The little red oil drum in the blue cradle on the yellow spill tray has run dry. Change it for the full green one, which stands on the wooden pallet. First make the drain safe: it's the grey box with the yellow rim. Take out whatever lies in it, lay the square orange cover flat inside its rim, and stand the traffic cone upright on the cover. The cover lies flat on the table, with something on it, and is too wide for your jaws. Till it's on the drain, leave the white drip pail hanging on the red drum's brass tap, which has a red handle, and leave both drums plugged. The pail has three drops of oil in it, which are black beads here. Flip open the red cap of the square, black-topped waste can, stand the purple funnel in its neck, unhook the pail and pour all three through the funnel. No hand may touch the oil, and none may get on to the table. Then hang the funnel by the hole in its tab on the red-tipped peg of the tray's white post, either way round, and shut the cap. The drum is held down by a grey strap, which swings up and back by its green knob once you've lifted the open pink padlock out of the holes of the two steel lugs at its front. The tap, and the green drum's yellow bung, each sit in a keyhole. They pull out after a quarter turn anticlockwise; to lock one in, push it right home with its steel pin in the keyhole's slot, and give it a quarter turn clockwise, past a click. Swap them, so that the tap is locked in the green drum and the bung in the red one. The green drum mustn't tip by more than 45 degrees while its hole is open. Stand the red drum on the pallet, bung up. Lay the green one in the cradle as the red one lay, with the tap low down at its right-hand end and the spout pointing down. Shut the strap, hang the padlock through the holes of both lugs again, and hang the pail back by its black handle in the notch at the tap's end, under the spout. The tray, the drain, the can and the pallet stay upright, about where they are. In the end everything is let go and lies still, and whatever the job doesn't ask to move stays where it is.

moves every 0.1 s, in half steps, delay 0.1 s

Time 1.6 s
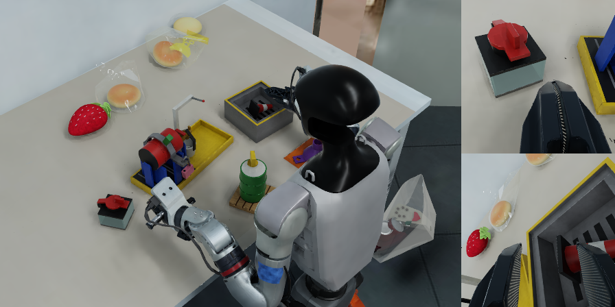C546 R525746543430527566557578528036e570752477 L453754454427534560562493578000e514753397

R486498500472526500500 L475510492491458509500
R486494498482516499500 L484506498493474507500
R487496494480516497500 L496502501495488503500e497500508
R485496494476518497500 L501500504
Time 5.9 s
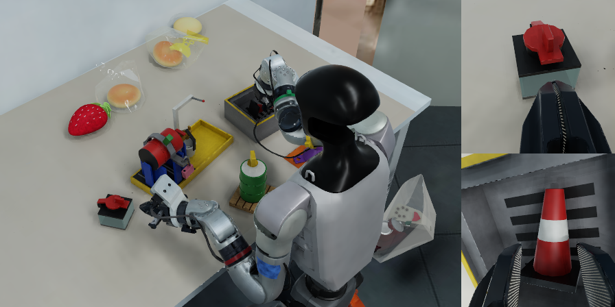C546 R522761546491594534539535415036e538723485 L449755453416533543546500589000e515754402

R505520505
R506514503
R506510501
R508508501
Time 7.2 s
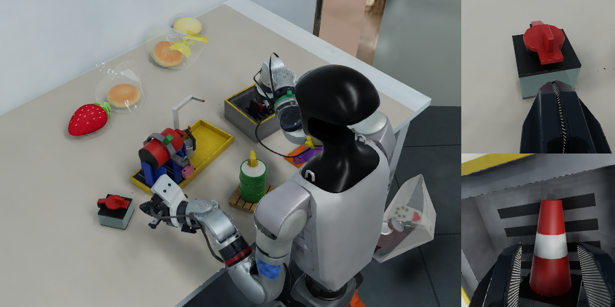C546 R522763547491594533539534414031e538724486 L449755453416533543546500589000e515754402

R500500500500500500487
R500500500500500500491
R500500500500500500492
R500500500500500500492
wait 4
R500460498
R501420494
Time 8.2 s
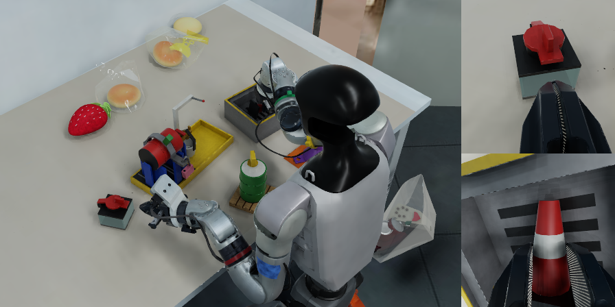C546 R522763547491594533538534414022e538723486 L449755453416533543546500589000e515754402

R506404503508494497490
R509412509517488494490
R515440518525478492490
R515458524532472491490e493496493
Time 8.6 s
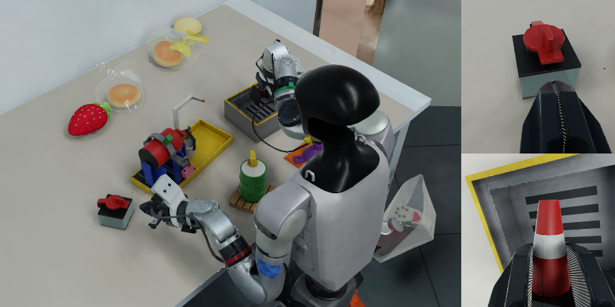C546 R524750547492592537542537417022e537720486 L449755453416533543546500589000e515754402

R514470526536466489490e497504493
R516478527536468489490
R514478526536466489490
R510474526536466489490
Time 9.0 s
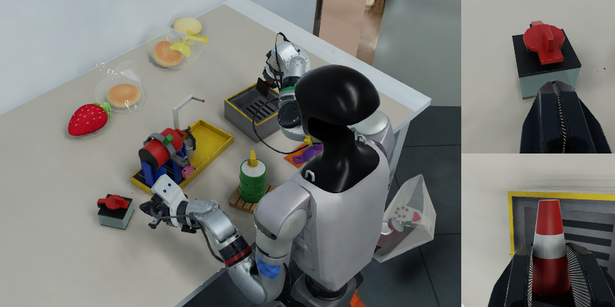C546 R528746552490584553558548434022e537721486 L449755453416533543546500589000e515754402

R508468527538464491490
R506470527538464491490
R508472525540464492490
R507474521538464491490
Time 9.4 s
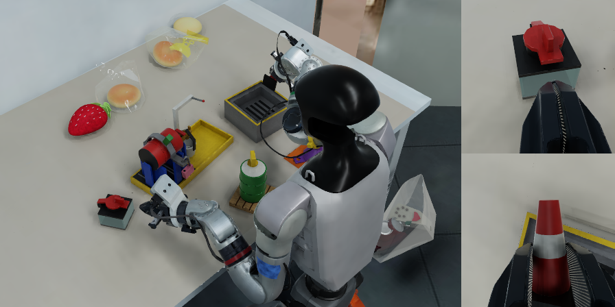C546 R531743557484573566572555458022e541726488 L449755453416533543546500589000e515754402

R512480516538464491490
R513484510538464491490
R518492505538462491490
R522494501540464492490
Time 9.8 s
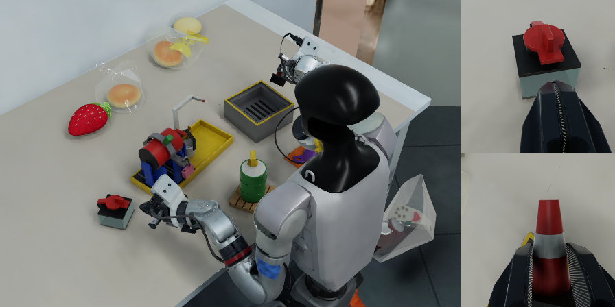C546 R537743561473558577583555487022e551735490 L449755453416533543546500589000e515754402

R525502496539462494490
R527504492539464494490
R534508489537464495490
R537510485539464496490
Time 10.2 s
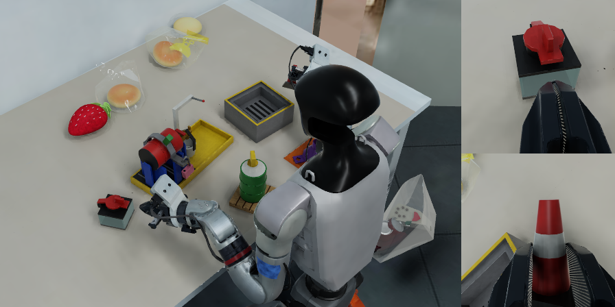C546 R545747560461545580586548515022e568745487 L449755453416533543546500589000e515754402

R541516484539466498490
R543514484539466498490
R550512487541470498490
R558514490541472496490
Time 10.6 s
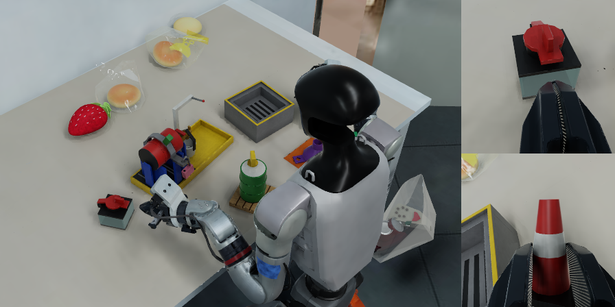C546 R552754556445532577582539543022e587750480 L449755453416533543546500589000e515754402

R562518489541472494490
R564514493541474494490
R551506497529484496490
R547506499525490496490
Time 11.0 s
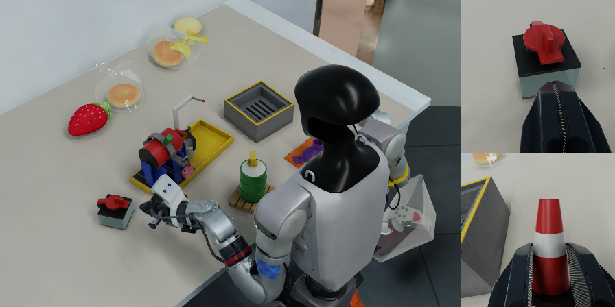C546 R560759553432519571573527563022e597749474 L449755453416533543546500589000e515754402

R545508498523490495490
R549512497521492495490
R544506500517496496490
R536506501512500498490
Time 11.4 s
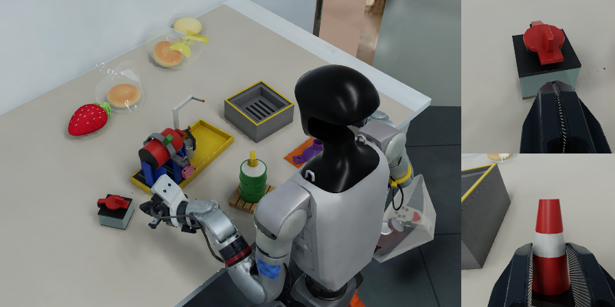C546 R563762552427514567568520570022e598749473 L449755453416533543546500589000e515754402

R530506504508504497490
R525504506506504499490
R523506505506504499490
R523508505504504501490
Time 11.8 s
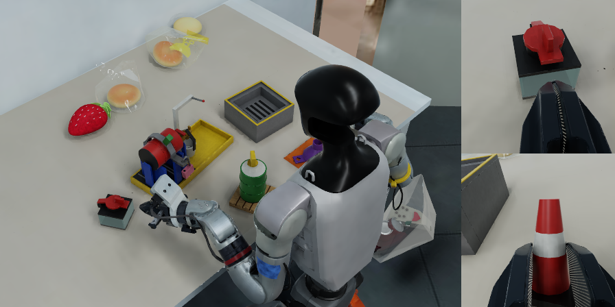C546 R564764551426512566567517573022e598749474 L449755453416533543546500589000e515754402

R526512504502506498490
R526512502500506498490
R526510502498508498490
R524510502496508497490
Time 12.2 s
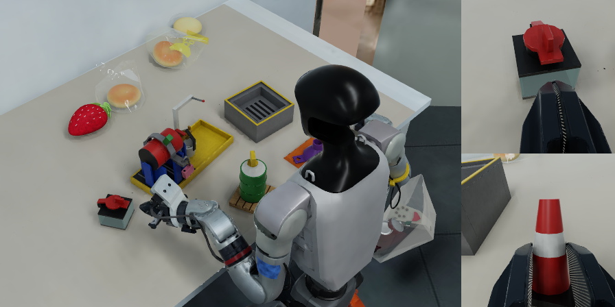C546 R564764551424509565565515574022e597749475 L449755453416533543546500589000e515754402

R524510502496508497490
R524510502496508499490
R526510502496508499490
R524510502496508499490
R518508501496506499490
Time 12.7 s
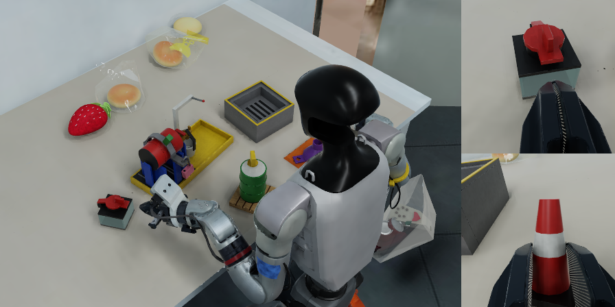C546 R565764552425509566566515574022e597749475 L449755453416533543546500589000e515754402

R514508500496504497490
R510506501
R506506501
R506506501
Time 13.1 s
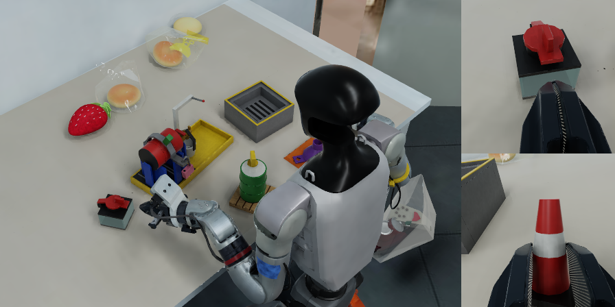C546 R566764552426509567567514573022e597749474 L449755453416533543546500589000e515754402

R506506501498502500530 L480520511
R506506501498502500530 L461538520502502502500
R502494500502500500520 L465536519
R498484502506498503500 L465526517
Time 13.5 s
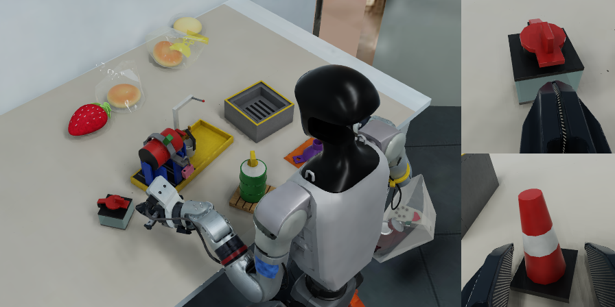C546 R568768551427514567569516571048e597749474 L446759455416533544546499589000e513754403

R498484502506500503500 L463512521
R497488504 L467508515
R497490504 L481506505
R519484483 L490500499
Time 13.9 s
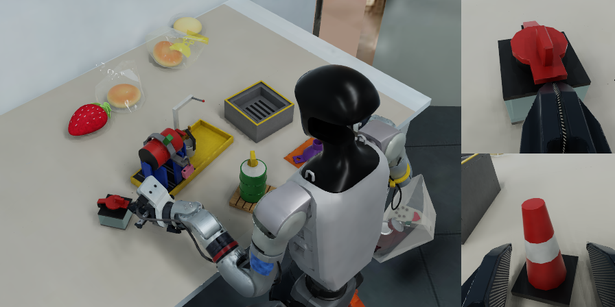C546 R567767552427512567568515571050e598749473 L441762459417532545547499588000e510754405

R540474463 L492496501
R540472461500498500500 L494496499
R521472457499488494500 L494492499
R510474449498480486500 L494490499
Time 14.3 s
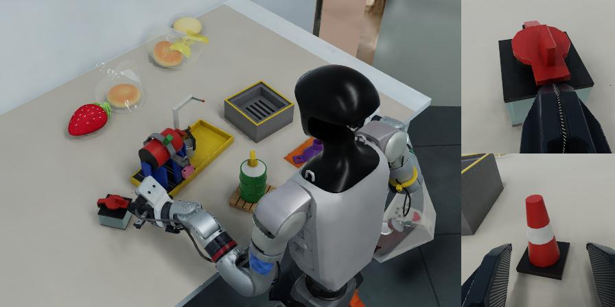C546 R573764546427513567568515572050e603748468 L440762459417532545547499588000e509754406

R496476443497474477500 L486466502
R486480447496470475500 L479442505
R479484448496468473500 L465434507
R480490446494468473500 L458444508
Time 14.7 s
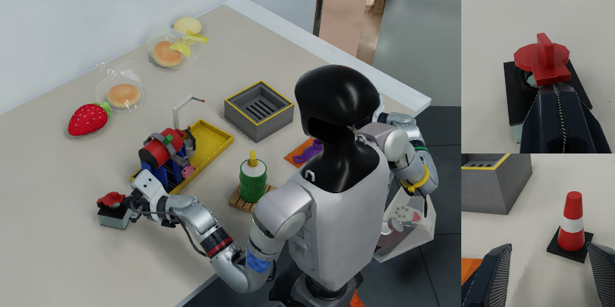C546 R573760537420524555558507581050e609744464 L438756459416532545547500588000e505753408

R480490444494468471500 L446462510
R480492444492468471500 L440478511
R482492447494468471500 L433498512
R484492447494468471500 L432514512
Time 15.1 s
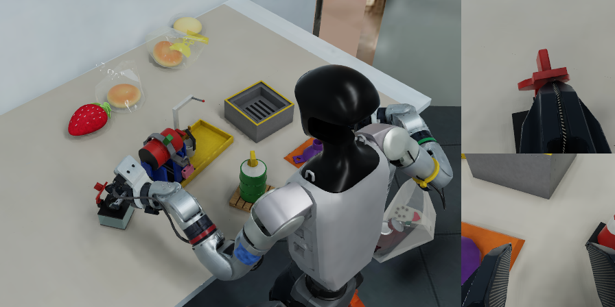C546 R569757527416539537540501592050e615738464 L429749462416531545547500588000e497749412

R486492447494470471500 L454514507
R487492448492470471500 L477506503
R489490454494474473500 L493496503
R492492460495478477500 L495492503
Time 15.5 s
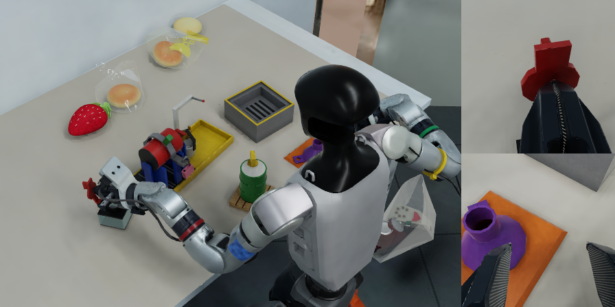C546 R565755517419557515518499598050e619730466 L422752463417533544547499588000e493746414

R494494469497484481500 L495490503
R500496484498492488500 L495490503
R502496488497494490500 L496492501
R504496488497494492500 L498494500
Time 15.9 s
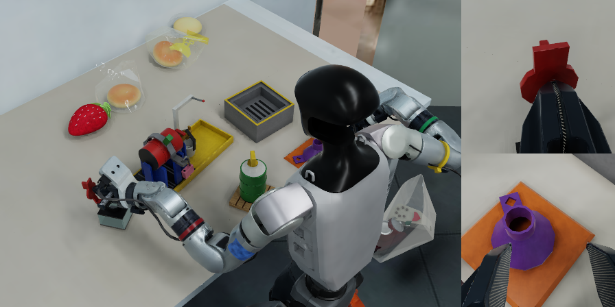C546 R563754512423563507509500600050e621727468 L422751463417533544547499588000e493746414

R502496488499492490500
R501496490499494490500
R501496490499494490500
R503498490497494490500
